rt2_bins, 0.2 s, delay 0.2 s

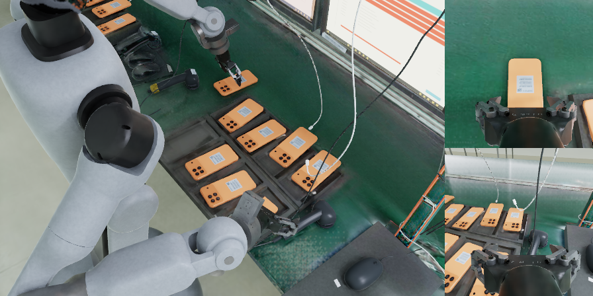R 302 -337 177, 79 21 -58, 27 -96 1, 102. L 594 266 27, 34 -2 -94, -4 -100 0, 93. Camera -135 -705 1063, 37 53 -77, 82 -57 0

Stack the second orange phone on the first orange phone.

0 128 128 128 128 128 128 0 112 111 137 128 128 128 31
